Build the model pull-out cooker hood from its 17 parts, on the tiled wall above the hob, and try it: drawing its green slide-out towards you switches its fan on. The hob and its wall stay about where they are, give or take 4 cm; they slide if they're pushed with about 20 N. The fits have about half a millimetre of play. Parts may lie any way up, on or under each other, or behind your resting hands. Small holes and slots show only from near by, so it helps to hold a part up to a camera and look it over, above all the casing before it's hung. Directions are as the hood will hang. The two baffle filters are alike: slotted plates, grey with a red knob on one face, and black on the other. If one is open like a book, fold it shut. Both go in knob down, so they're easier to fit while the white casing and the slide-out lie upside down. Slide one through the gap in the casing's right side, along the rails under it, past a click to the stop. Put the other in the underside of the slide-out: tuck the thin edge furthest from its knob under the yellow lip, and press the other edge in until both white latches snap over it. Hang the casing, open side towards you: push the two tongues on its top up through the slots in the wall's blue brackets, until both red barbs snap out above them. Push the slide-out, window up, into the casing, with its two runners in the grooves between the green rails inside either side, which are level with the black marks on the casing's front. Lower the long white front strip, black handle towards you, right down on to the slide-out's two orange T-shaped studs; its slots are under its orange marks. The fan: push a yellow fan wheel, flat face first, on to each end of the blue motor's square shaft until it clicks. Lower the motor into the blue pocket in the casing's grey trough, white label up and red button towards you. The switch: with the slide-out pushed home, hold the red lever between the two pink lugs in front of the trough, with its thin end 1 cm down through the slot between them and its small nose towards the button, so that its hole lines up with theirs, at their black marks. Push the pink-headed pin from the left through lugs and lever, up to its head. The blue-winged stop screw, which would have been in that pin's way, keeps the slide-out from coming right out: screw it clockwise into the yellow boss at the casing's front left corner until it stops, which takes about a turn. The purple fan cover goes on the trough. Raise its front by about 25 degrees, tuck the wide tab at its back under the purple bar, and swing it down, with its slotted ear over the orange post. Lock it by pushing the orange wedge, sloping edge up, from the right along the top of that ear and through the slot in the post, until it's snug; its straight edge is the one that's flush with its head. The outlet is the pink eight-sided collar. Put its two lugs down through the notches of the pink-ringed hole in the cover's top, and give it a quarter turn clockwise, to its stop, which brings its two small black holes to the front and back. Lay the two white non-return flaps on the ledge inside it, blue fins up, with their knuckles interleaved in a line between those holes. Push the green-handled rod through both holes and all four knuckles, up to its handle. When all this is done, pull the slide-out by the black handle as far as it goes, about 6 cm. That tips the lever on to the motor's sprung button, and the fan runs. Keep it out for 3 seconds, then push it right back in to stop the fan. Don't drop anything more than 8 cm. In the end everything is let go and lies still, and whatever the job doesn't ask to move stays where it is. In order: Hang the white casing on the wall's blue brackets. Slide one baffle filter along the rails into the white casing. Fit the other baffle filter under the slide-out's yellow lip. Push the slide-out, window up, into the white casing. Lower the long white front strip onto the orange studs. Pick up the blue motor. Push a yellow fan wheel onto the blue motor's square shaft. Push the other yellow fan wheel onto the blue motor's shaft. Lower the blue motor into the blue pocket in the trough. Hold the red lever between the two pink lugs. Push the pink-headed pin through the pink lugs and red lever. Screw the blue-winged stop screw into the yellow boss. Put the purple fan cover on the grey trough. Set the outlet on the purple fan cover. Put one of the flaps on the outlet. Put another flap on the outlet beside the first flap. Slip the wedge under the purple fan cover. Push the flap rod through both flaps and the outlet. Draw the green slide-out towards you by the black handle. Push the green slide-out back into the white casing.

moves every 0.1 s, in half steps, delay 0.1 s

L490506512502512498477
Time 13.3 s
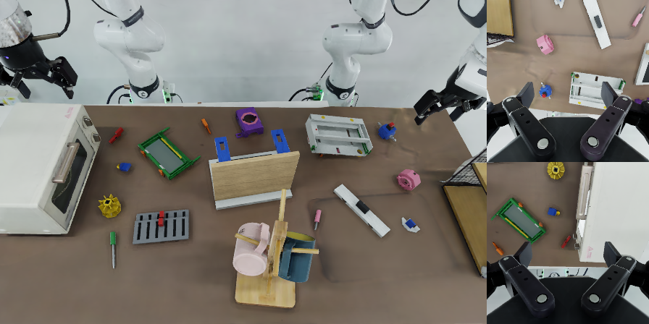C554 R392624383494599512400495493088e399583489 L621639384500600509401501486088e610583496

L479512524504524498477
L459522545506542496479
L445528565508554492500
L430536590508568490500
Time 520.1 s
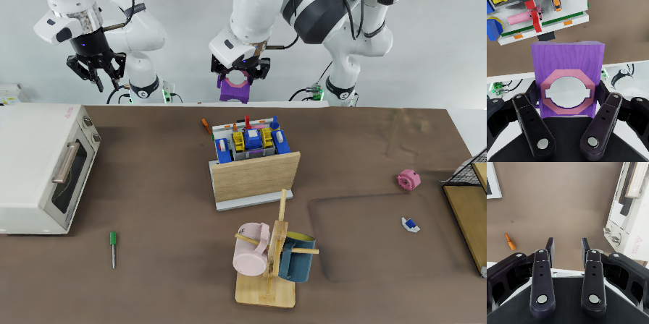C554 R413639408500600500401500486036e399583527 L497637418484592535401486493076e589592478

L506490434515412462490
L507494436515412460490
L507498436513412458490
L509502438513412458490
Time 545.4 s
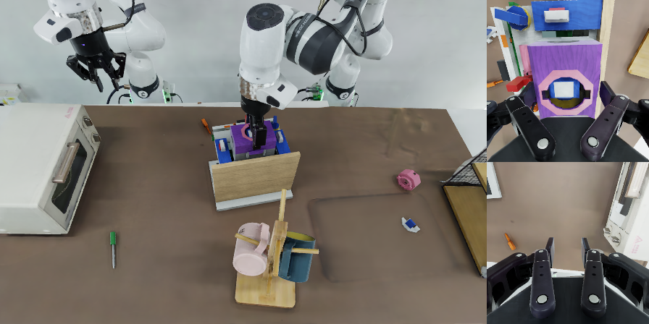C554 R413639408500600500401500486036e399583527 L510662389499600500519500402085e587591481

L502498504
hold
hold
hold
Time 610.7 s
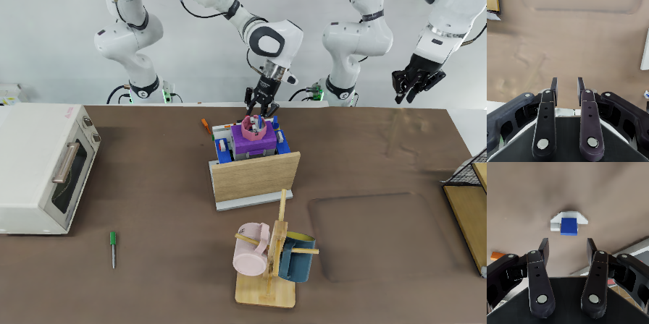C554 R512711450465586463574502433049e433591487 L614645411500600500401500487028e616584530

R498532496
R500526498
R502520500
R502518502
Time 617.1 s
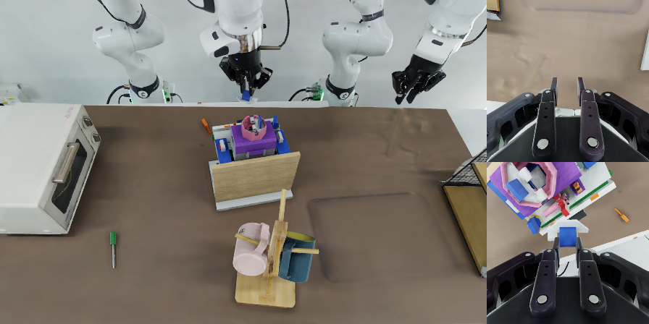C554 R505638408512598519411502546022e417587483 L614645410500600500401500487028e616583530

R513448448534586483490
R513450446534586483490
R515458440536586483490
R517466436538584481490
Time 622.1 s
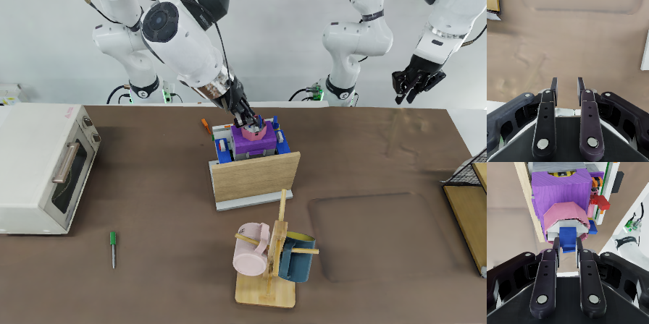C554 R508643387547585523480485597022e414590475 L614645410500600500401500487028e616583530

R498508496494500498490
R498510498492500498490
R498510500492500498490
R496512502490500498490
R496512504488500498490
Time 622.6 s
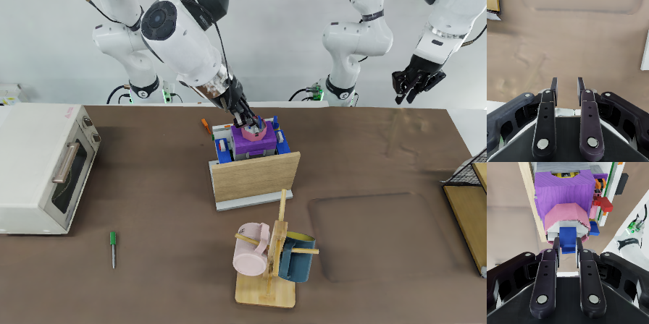C554 R508643387548586520480488597022e414589476 L614645410500600500401500487028e616583530

R496514504486500498490
R496514506486502498490
R496512506488502498490
R496510506490502500490
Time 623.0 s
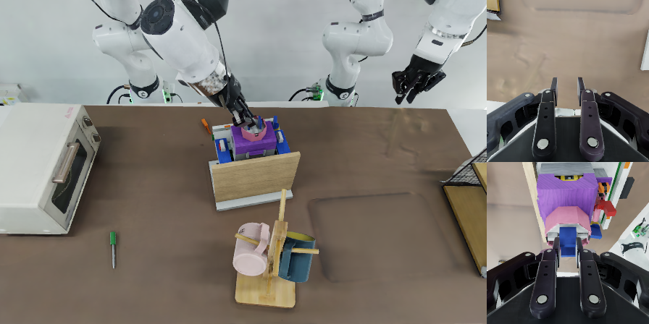C554 R507645387549586514480496598022e413587481 L614645410500600500401500487028e616583530

R496508506492500500490
R498508506492500500490
R498506506
R498506506
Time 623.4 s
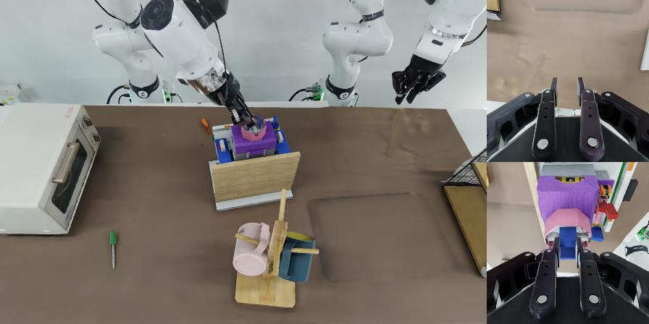C554 R507645388550586511480499598022e412586483 L614645410500600500401500487028e616583530

R498506504
R498506504
R498506502
R498506502
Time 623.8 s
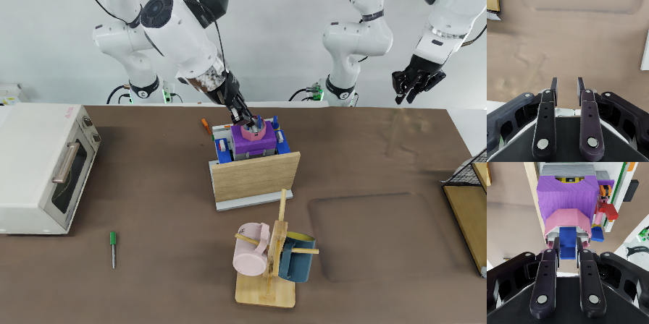C554 R507645388550586510480500598022e412586485 L614645410500600500401500487028e616583530

R498506502
R498506502
R498506502
R498506502
R498506502
R498506502
R498506502
R500502502
R500500502
R500500502500500500514
R500500502500500500507
R500500502500500500507
hold
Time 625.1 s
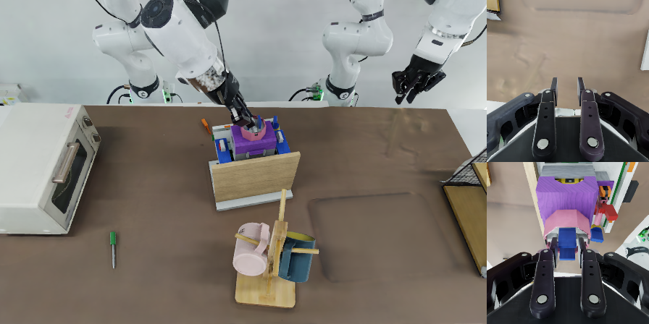C554 R506647389549586510480500598030e412585485 L614645410500600500401500487028e616583530

R504486496
R504482496
R504484496
R504486494
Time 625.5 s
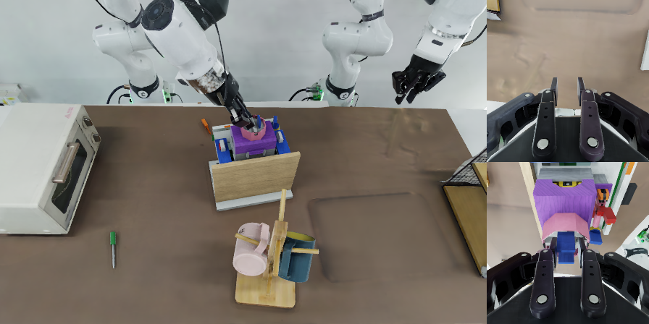C554 R506647389549586510480500598028e412585485 L614645410500600500401500487028e616583530

R504490494
R504494494
R504498496
R502500496
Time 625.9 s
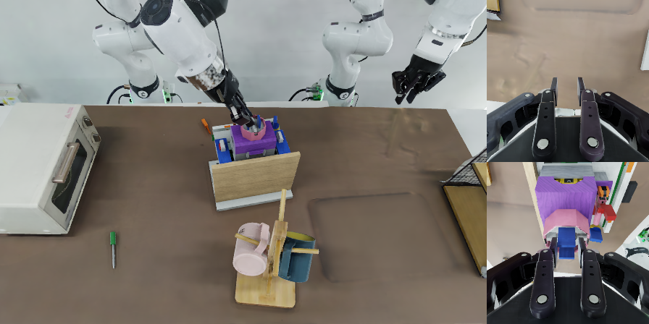C554 R507645389550586509480501598028e411585486 L614645410500600500401500487028e616583530

R502502496
R502502498
R502502498
R502502498
R502502498
R502502498
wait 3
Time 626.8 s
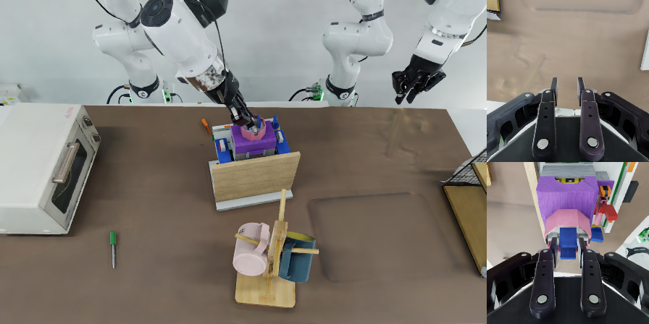C554 R507645388550586509480501598028e412585485 L614645410500600500401500487028e616583530

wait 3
R496490502
R490482500
R482468500
R474460499
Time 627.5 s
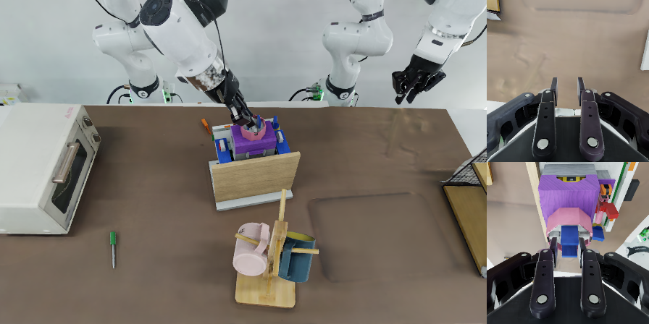C554 R507644388550586509481501598028e412585485 L614645410500600500401500487028e616583530

R460452507498490502500
R448446515494484504500
R435470543488464506500
R427494564482448510500
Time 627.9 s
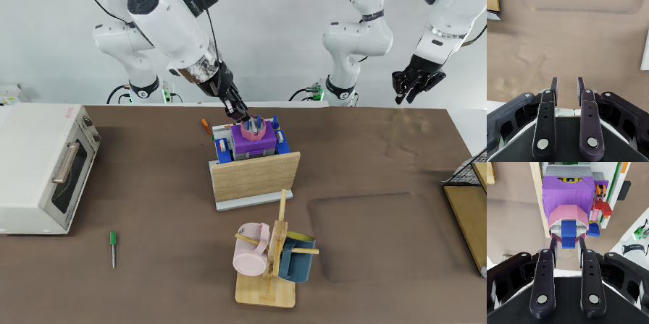C554 R503638388550586511477501597028e411585485 L614645410500600500401500487028e616583530

R422530590476432511500
R417560608472424515500
R411586622470420517500
R409598630468418519500
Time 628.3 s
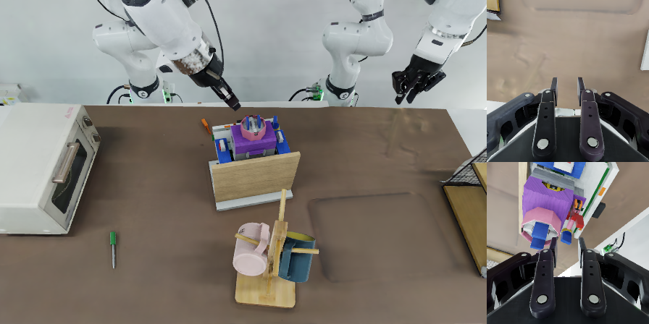C554 R494641400542589519443509581028e408583493 L614645410500600500401500487028e616583530

R411604632468418519511
R413606632468420517511
R417610626466420515510
R419612620464422515500
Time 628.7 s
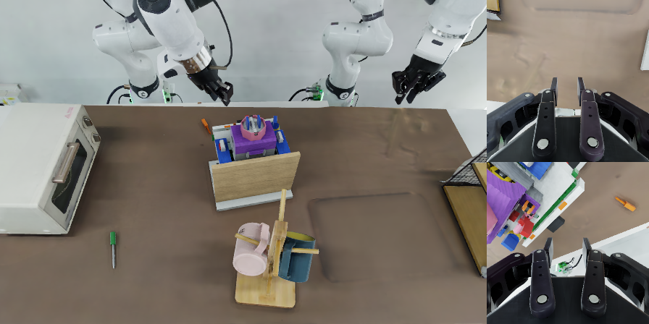C554 R485655418528593523415513551040e406581506 L614645410500600500401500487028e616583530

R421616618464422515500
R423616616464422515500
R423618612466424513500
R424618606466424513500
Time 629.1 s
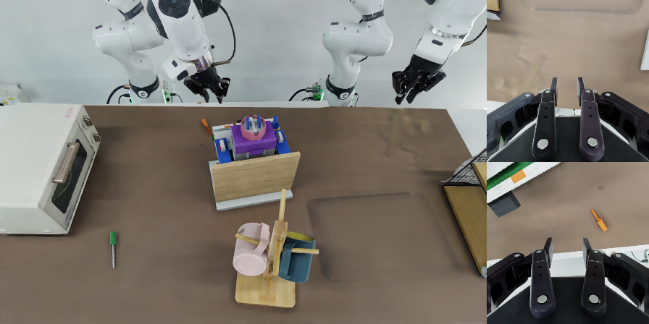C554 R479670433517597520403513518040e403582518 L614645410500600500401500487028e616583530

R424618598466426511500
R426616592466430511500
R432610578468436511500
R436604569470442509500e446524569
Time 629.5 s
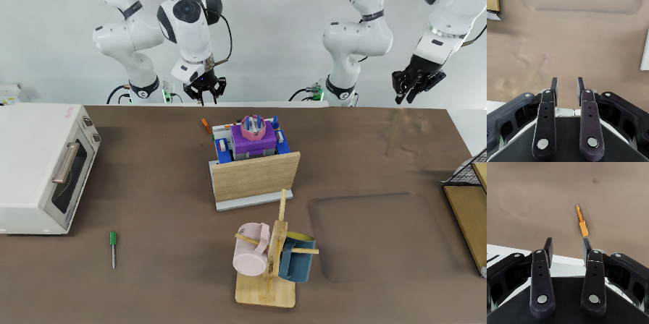C554 R473687448507599513402509483040e398583529 L614645410500600500401500487028e616583530

R445594551474450509500
R453588537478456507500
R464576519484468506500
R472568505486478504500
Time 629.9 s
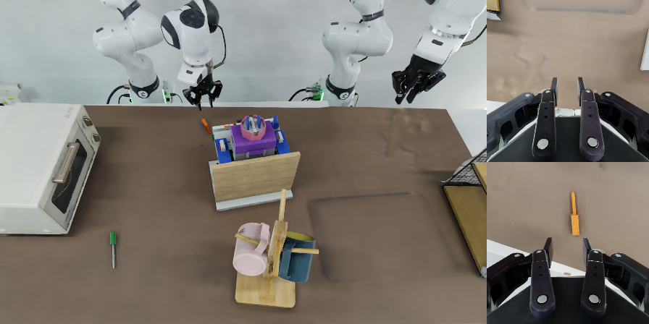C554 R468701456502600505408504462040e394585534 L614645410500600500401500487028e616583530

R478546497490484502500
R482530496492486502500
R486518496494488502500
R490512498494490502500
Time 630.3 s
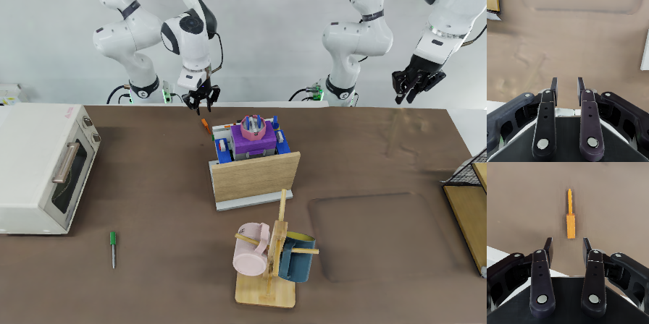C554 R466707457501600502409502459040e394585533 L614645410500600500401500487028e616583530

R490510498494490502500
R490510498494490502500
R488508498496492502500
R490506500498494502500
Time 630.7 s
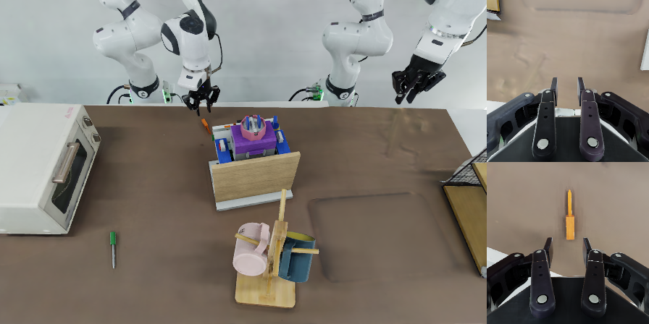C554 R466708457501600501410501456040e394585533 L614645410500600500401500487028e616583530

R494502500
hold
hold
hold
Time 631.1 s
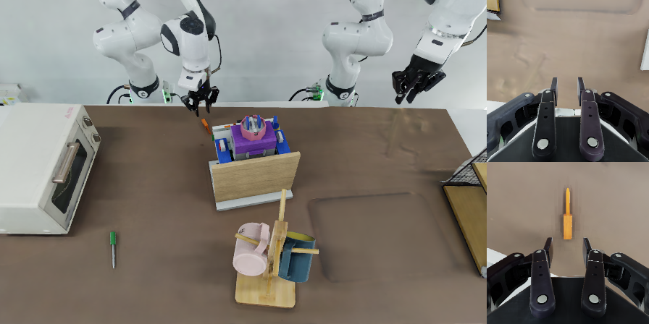C554 R465709457500600500411500454040e394585533 L614645410500600500401500487028e616583530

hold
hold
hold
hold
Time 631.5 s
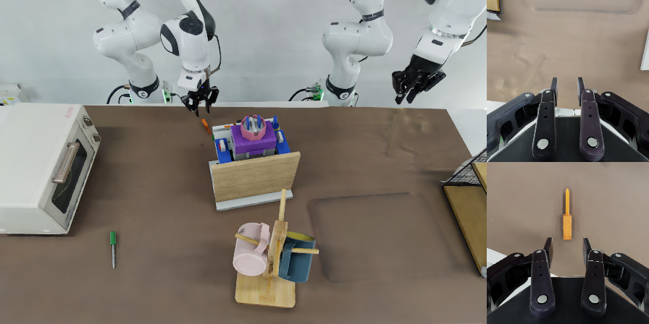C554 R465709457501600500411501454040e394585533 L614645410500600500401500487028e616583530

R500514500
R500532500
R500544500
R502552502
R504550504
R506546504
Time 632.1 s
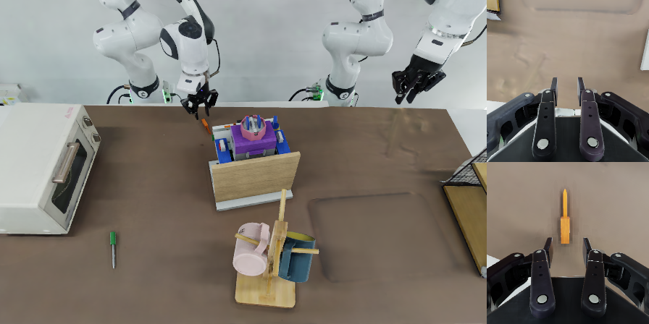C554 R464713456501600499411501454040e395584531 L614645410500600500401500487028e616583530

R506540502
R506536502
R504526500
R504518500
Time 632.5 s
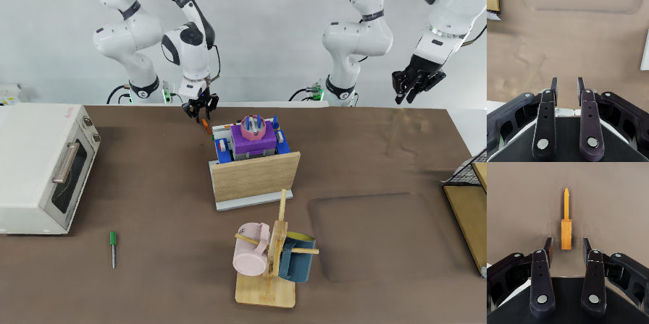C554 R465718457501600500411501454040e398583526 L614645410500600500401500487028e616583530

R502512500
R502508500
R502508498
R502508498
R502508498
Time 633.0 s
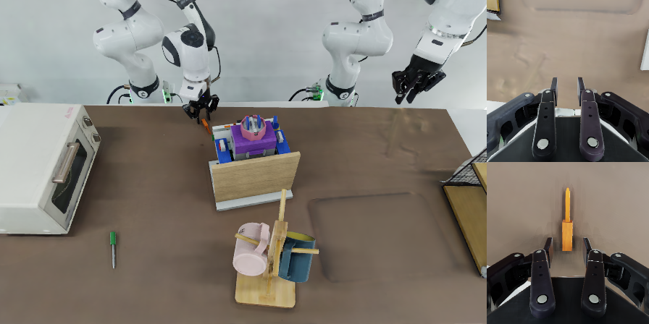C554 R465719457501600500412501453040e399583525 L614645410500600500401500487028e616583530

R500506498
R500504496
hold
hold
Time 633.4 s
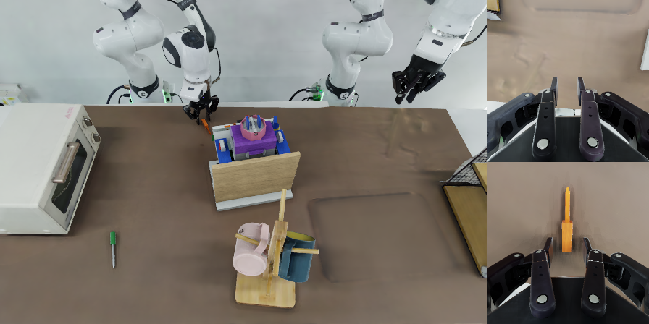C554 R465720457500600500411500454040e400582524 L614645410500600500401500487028e616583530

R504496500
R504496500
R504496500
hold
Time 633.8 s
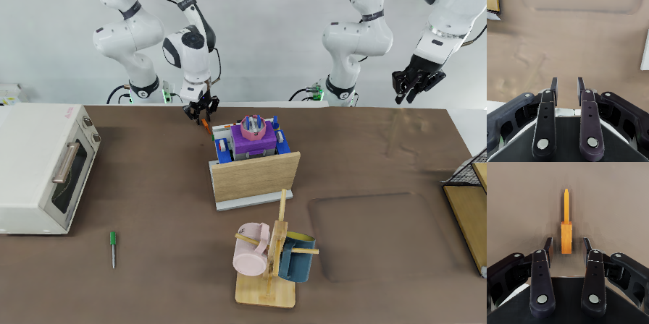C554 R465720456501600500411501454040e400582524 L614645410500600500401500487028e616583530

hold
hold
hold
R498500504500500502460
R498500504500500502460
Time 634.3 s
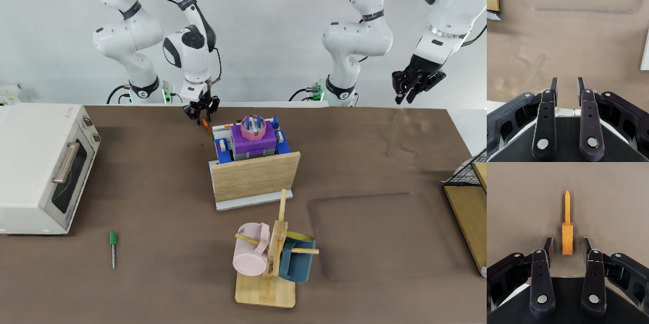C554 R465720456501600500411501455039e400582524 L614645410500600500401500487028e616583530

R498500502500500502462
R498500502500500500478
R496500500500500500488
R498500500500500500488
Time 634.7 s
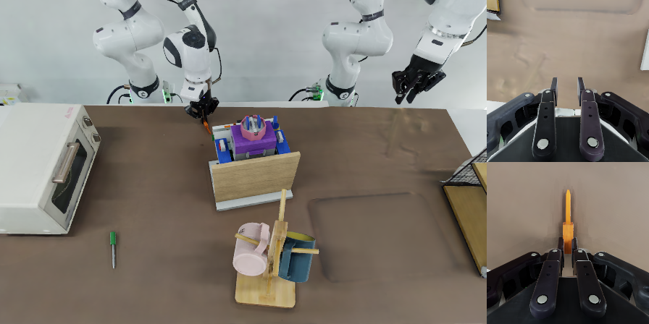C554 R465720457500600500411500455011e400582524 L614645410500600500401500487028e616583530

R498500500500500500488
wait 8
R498490500
R498480500
R498464500
R500448500
R504422496496496498490
R508400492496492498490
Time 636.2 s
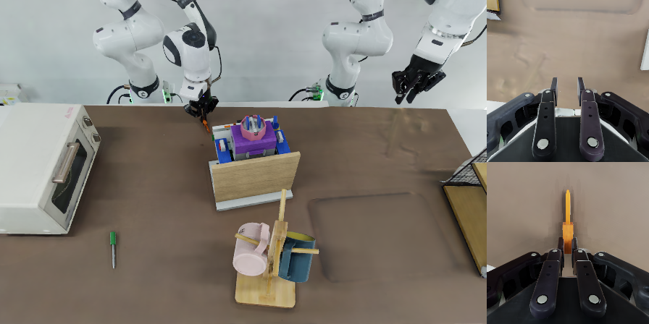C554 R465717457499600502410500456011e399583526 L614645410500600500401500487028e616583530

R517382476494480498490
R523372463494468498490
R533368443496452500490
R540370429500440500490
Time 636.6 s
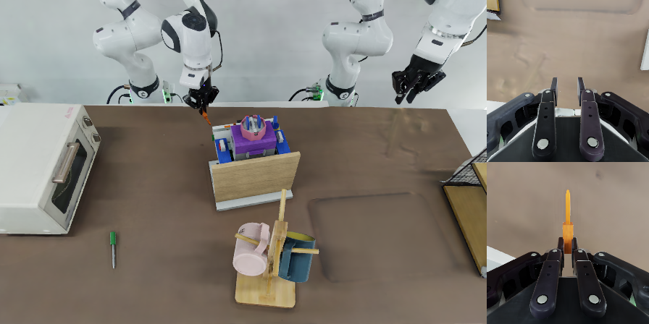C554 R466702452498600499414498448011e394584532 L614645410500600500401500487028e616583530

R544376415502430502490
R546382403506426502490
R546394393508422502490
R547402385510420502490
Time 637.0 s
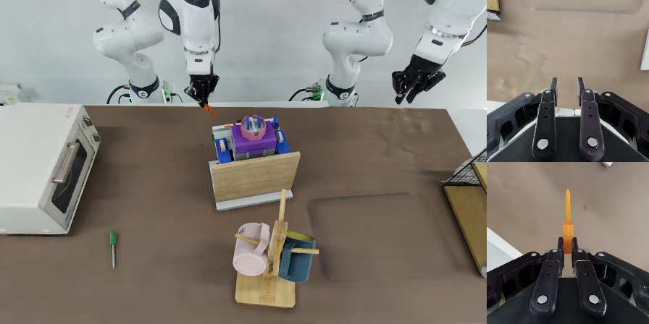C554 R469681440497600497435495424011e394584529 L614645410500600500401500487028e616583530

R541410377510418502490
R537412375510416500490
R529418375508418498490
R523422376508420496490
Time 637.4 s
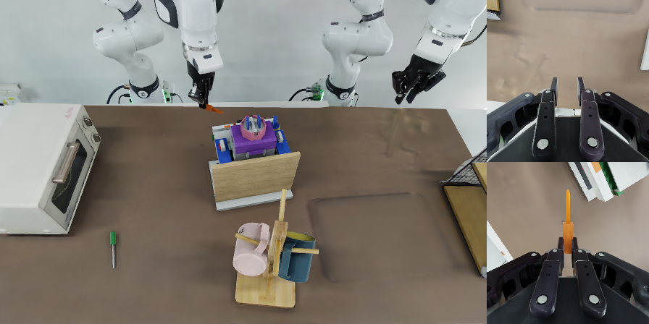C554 R472665420497600498475497403011e399581515 L614645410500600500401500487028e616583530

R517434382506426496490
R513444388504432496490
R520476404502444496490
R526504417502452496490
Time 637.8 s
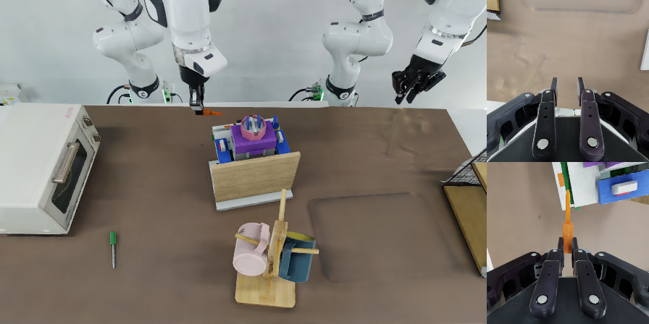C554 R471656405499600499503499400011e403581505 L614645410500600500401500487028e616583530

R535534441502468498490
R541550459502478498490
R539540473500486498490
R532522483500488496490
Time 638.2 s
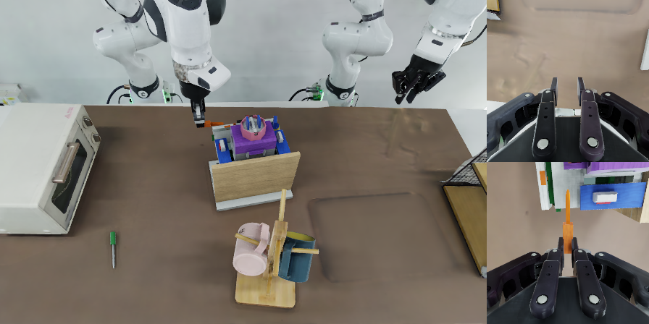C554 R473660397499600500516501401011e407582497 L614645410500600500401500487028e616583530

R528504491498490496490
R526494495496490496490
R524494497496490496490
R524496497498490496490
